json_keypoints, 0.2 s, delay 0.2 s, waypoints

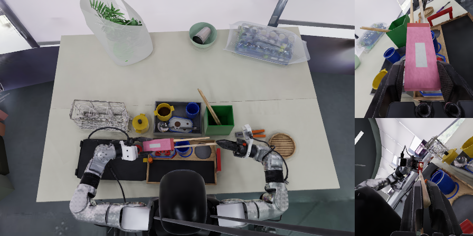R 247 -144 156, 24 97 8, 62 -8 -78, 6. L 252 108 136, 23 -93 -28, -88 -8 -47, 40. Camera -26 20 1103, 37 -1 -93, -3 -100 0
{"right": {"points": [219.1, -259.8, 146.2, 239.4, -142.5, 166.4, 255.2, -144.6, 146.4]}, "left": {"points": [224.4, 220.2, 169.1, 225.6, 105.9, 121.9, 278.1, 110.5, 150.0]}}

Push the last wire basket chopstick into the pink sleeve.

{"right": {"points": [222.4, -246.1, 139.9, 244.0, -129.1, 158.2, 256.4, -130.6, 142.6]}, "left": {"points": [224.6, 220.4, 169.0, 243.4, 107.5, 131.7, 261.0, 109.0, 141.1]}}
